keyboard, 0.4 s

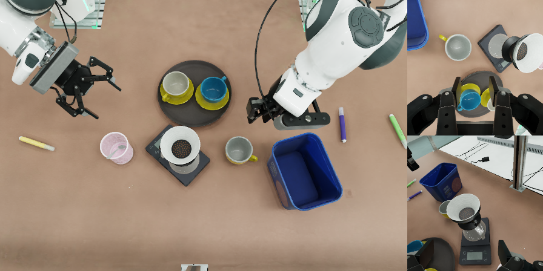R -242 710 325, 68 64 -37, -63 25 -73, 88. L 140 727 294, -34 94 -8, -93 -34 -16, 42. Camera 1038, 0 95 32, 100 0 0

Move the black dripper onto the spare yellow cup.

R> d63 f19 s10 k11 q5 j2 L> a84 f43 s11 k1 q5 j5
